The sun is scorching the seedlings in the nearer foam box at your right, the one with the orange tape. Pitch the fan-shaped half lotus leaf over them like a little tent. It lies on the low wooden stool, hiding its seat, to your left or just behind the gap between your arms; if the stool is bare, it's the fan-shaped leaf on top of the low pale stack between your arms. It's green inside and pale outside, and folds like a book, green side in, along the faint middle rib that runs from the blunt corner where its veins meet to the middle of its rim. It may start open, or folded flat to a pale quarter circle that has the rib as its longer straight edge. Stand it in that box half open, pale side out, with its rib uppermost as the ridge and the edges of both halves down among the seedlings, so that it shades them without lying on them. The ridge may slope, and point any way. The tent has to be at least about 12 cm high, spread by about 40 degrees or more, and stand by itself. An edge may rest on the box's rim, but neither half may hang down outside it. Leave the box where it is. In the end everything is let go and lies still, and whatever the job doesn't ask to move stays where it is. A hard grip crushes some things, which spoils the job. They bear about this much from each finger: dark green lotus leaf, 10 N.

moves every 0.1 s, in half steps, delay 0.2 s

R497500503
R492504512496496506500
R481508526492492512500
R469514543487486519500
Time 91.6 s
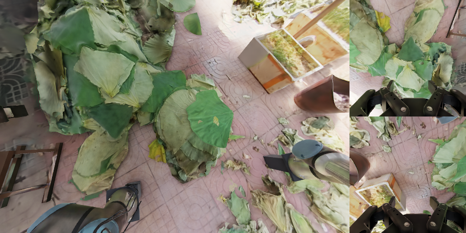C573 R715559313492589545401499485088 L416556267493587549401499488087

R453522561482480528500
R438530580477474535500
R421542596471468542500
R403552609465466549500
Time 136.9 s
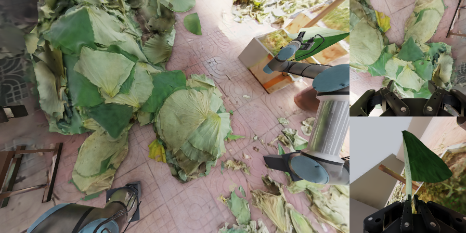C573 R752620443576513564524586454011 L416556267493587549401499488087

R482536499485492483500
R485536496485492483500
R487536495486492484500
R489536494486490484500
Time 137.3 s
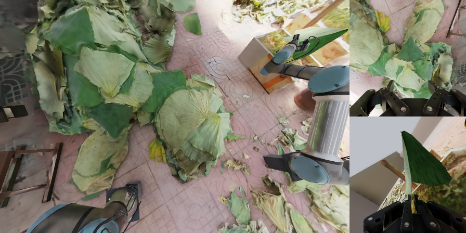C573 R749625443574511566533579449011 L416556267493587549401499488087

R488536492486490484500
R490528493490492487500
R495526494490492487500
R497526493490494489500
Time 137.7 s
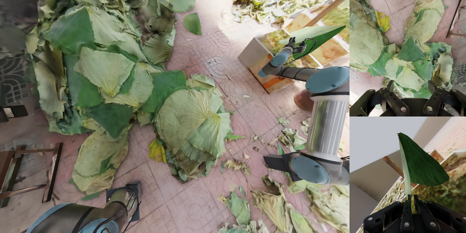C573 R748628443572510568540574446011 L416556267493587549401499488087

R498526492490494489500
R498524492490494489500
R498524492492494488500
R498522492493494490500
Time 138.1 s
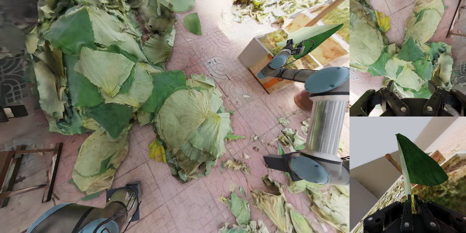C573 R747630442571509570545571445011 L416556267493587549401499488087

R498520492494494492500
R499518494494494492500
R499518494495496494500
R499516494495496494500
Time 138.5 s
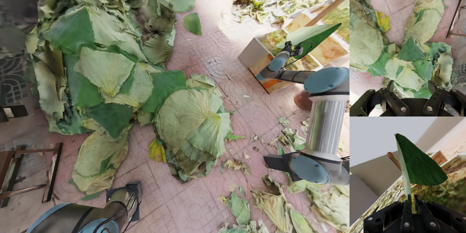C573 R747632442570508571549567444011 L416556267493587549401499488087

R499516494495496494500
R501514493495496494500
R501514493496496495500
R502514495496496495500
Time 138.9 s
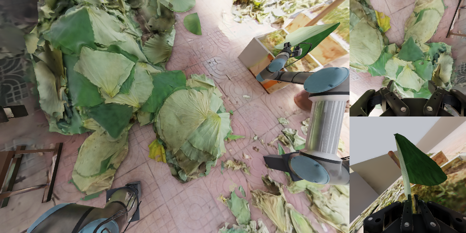C573 R747633441569508572552565444011 L416556267493587549401499488087

R502514495496498495500
R500512496496498495500
R500512496496498495500
R499512494496496495500
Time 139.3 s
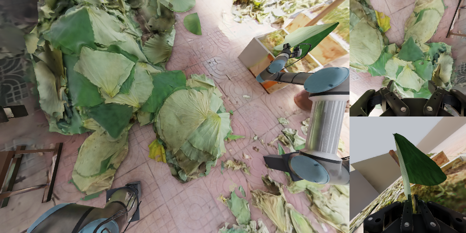C573 R747634440568507573554563444011 L416556267493587549401499488087

R501514493496496495500
R501514493496496495500
R502512495496496495500
R500508496
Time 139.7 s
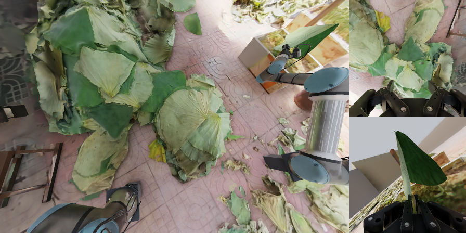C573 R747635440567507574556561443011 L416556267493587549401499488087

R501506497
R501506497
R501504497
hold
